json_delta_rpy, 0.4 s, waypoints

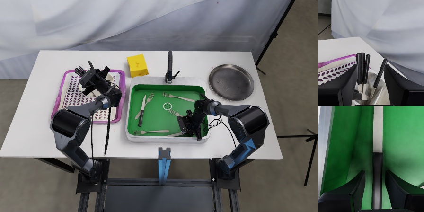R 183 -160 24, -13 14 -98, 97 22 -10, 31. L 410 327 222, 72 65 -24, 69 -67 27, 42. Camera -170 3 974, 47 -1 -88, -2 -100 0

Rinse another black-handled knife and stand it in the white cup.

{"right": {"position": {"x": 1.2, "y": 3.5, "z": -2.2}, "rotation": {"roll": 0.4, "pitch": -0.6, "yaw": -0.7}, "grip": 0.32}, "left": {"position": {"x": -18.2, "y": -11.6, "z": 12.0}, "rotation": {"roll": -0.2, "pitch": 0.7, "yaw": 0.5}}}
